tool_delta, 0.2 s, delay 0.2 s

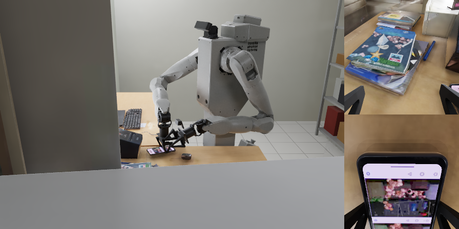R -49 845 1691, 0 100 0, 36 0 -93, 80. L -13 726 1536, -88 33 -34, -35 2 94, 89. Camera 867, 0 34 94, 100 0 0

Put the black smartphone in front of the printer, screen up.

R504501506501501499459 L497500501
